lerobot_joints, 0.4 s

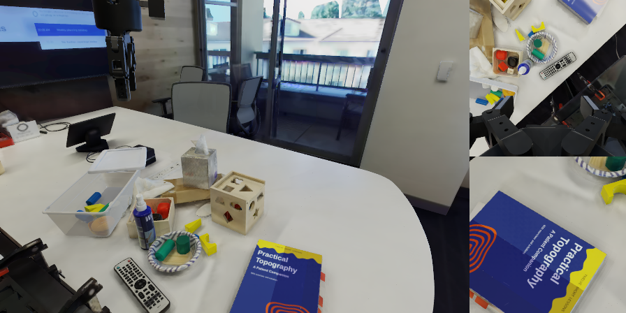R joints -209 -103 105 -89 -89 17, 401 -66 494, -4 5 -100, -73 -68 -1, 85. Camera 77 -486 593, 78 44 -44, 49 -87 0
{"j1.pos": -209.5, "j2.pos": -102.8, "j3.pos": 105.4, "j4.pos": -88.9, "j5.pos": -88.6, "j6.pos": 17.4, "grip.pos": 100}

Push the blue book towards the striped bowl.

{"j1.pos": -219.3, "j2.pos": -78.1, "j3.pos": 88.1, "j4.pos": -86.8, "j5.pos": -85.2, "j6.pos": 17.7, "grip.pos": 100}
